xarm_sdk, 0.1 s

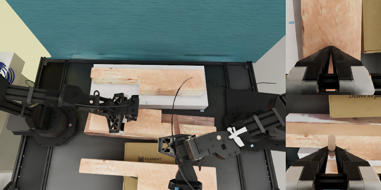R -109 -91 254, 15 -3 -99, 4 100 -3, 10. L 0 86 160, -3 -49 -87, -100 5 0, 0. Camera -182 29 915, 35 1 -94, 2 -100 0
right.set_servo_cartesian([-109.1, -91.2, 254.3, -178.5, 8.5, 177.7])
right.set_gripper_position(158)
left.set_servo_cartesian([-0.1, 86.4, 160.4, 179.7, -29.5, -92.8])
left.set_gripper_position(0)

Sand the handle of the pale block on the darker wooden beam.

right.set_servo_cartesian([-107.3, -143.5, 261.2, -179.8, 8.1, 176.9])
right.set_gripper_position(0)
left.set_servo_cartesian([-0.2, 92.0, 149.4, 179.6, -27.5, -92.6])
